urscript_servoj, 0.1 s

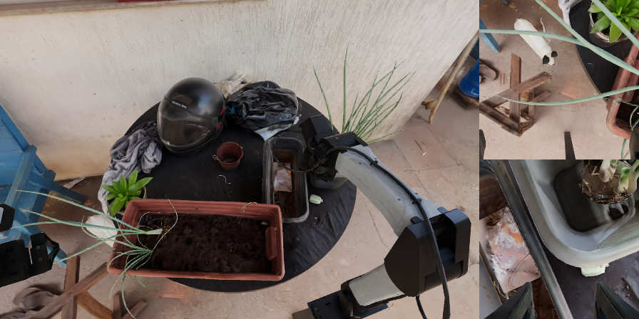R joints 0 92 78 -57 16 44, 359 -352 163, 32 -27 -91, -71 -70 -4, 43. L joints 13 77 98 -84 5 11, 274 356 310, 47 1 -88, 1 -100 -1, 98. Camera 37 -3 800, 55 -17 -82, -30 -95 0
servoj([0.0051, 1.6056, 1.3637, -0.9959, 0.2730, 0.7688]) # right
rq_move(144) # right
servoj([0.2258, 1.3423, 1.7129, -1.4648, 0.0958, 0.1938]) # left
rq_move(0) # left

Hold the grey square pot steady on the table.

servoj([-0.0839, 1.5178, 1.3656, -1.0131, 0.3072, 0.8458]) # right
rq_move(145) # right
